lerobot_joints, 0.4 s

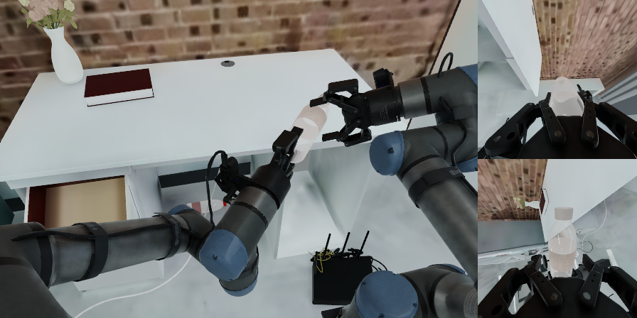R joints -88 -50 -124 -52 144 51, 292 -211 174, 38 82 -42, -20 -38 -91, 88. L joints -143 -84 -134 43 102 -90, 249 -153 159, 76 -65 10, -7 6 100, 60. Camera -272 73 603, 73 -14 -66, -19 -98 0
{"right_j1.pos": -88.1, "right_j2.pos": -49.9, "right_j3.pos": -124.1, "right_j4.pos": -51.6, "right_j5.pos": 144.0, "right_j6.pos": 50.6, "right_grip.pos": 100, "left_j1.pos": -143.1, "left_j2.pos": -84.1, "left_j3.pos": -133.7, "left_j4.pos": 43.3, "left_j5.pos": 102.4, "left_j6.pos": -89.6, "left_grip.pos": 68}

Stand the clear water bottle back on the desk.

{"right_j1.pos": -85.5, "right_j2.pos": -51.4, "right_j3.pos": -124.3, "right_j4.pos": -51.3, "right_j5.pos": 144.2, "right_j6.pos": 51.3, "right_grip.pos": 95, "left_j1.pos": -143.1, "left_j2.pos": -84.1, "left_j3.pos": -133.7, "left_j4.pos": 43.2, "left_j5.pos": 102.4, "left_j6.pos": -89.6, "left_grip.pos": 23}
